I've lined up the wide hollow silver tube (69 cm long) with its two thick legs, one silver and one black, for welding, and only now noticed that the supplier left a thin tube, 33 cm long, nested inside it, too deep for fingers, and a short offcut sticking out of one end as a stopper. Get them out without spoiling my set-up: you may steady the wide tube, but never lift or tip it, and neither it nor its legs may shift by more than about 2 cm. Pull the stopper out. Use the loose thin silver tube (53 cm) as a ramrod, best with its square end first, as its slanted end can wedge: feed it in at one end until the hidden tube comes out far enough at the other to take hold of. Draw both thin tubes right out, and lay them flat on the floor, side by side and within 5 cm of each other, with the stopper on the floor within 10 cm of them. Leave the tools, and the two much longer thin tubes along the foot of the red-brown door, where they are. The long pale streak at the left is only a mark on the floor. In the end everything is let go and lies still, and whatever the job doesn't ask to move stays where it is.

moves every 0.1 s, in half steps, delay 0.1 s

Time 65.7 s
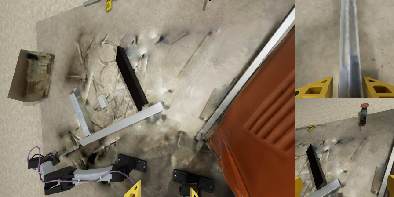C611 R491558208493544590598518499093 L246662124434565462453505588027

L501532532509508496490
L507546530509508491490
L509548531509508490490
L509548531509508490490
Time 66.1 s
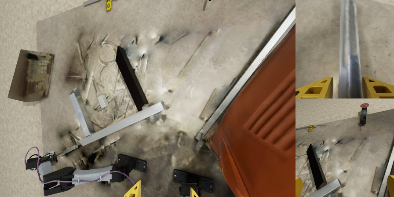C611 R491558208493544590598518499093 L244659124431562462454503589027

L509548531509508490490
L509548531509508490490
L509548531509508490490
L509548531509508490490
L510546528507506490490
L510544522504504489490
L508538514503502492490
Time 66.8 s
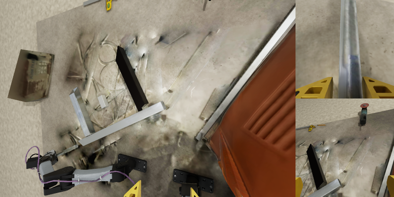C611 R491558208493544590598518499093 L245660127431563465456502590027

L507530506504500494490
L506528499502500495490
L506528499502498495490
L508528499502498495490
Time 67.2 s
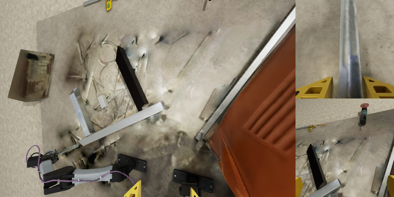C611 R491558208493544590598518499093 L245661128431564466457502590027

L507528497502498495490
L507528497502498495490
L506528499
L506528499
L507528497
L507528497
L506532499
L506534499
L507540501
L509548505500498496490
L511548506
L512544508
L508528508
L502514505
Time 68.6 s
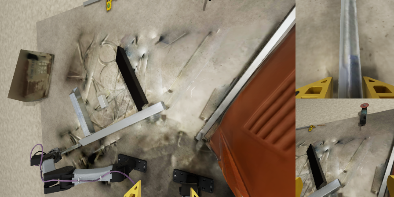C611 R491558208493544590598518499093 L247667129434567467458503591027

L496502502501498506490
L496496500500498509490
L495496498499498507490
L497494499501498506490
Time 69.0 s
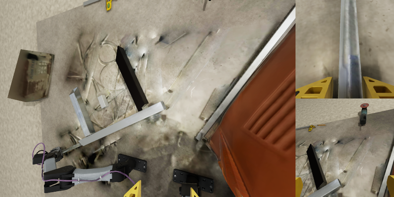C611 R491558208493544590598518499093 L248669130434567467458503591027

L495488498501498506490
L495488498501498506490
L495488498500498504490
L495488498501498506490
L495488498501498506490
L495488498501498506490
L496488500501498506490
L495488498500498504490
L497490499
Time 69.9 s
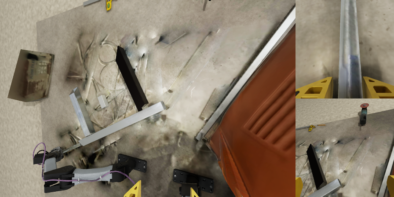C611 R491558208493544590598518499093 L248669130433567467458503591027

L497490499
L497490499
L497488499
L496486500
L496484502500498504490
L495482502498498505490
L495480504498498505490
L495478502499498507490
L496480502498496505490
L496480500498496505490
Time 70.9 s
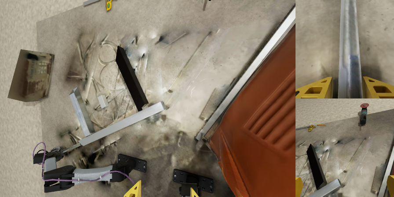C611 R491558208493544590598518499093 L248669130433567467458503591027

L497480497498496505490
L496480495498496505490
L496480495498496505490
L496480495498496505490
L496480495498496505490
L496480495498496505490
L496480495498496505490
L496480495498496505490
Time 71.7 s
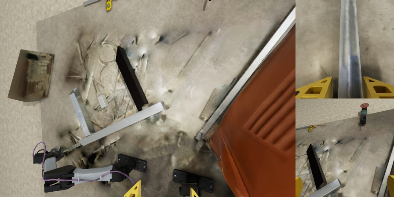C611 R491558208493544590598518499093 L248669131433567467458503591027

L496480495498496505490
L497482497
L497482497
L495482498
